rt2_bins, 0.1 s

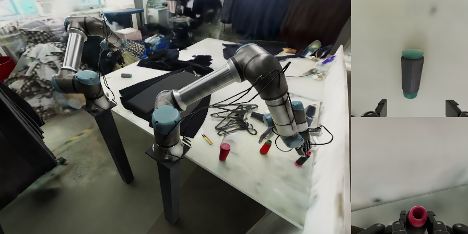R 501 -887 83, -15 -55 -82, -97 24 2, 31. L 602 811 139, 21 -23 -95, 75 67 1, 82. Camera -368 -633 847, 60 46 -66, 61 -79 -1

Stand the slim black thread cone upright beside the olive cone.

0 128 128 128 128 128 128 108 128 128 128 128 128 128 16
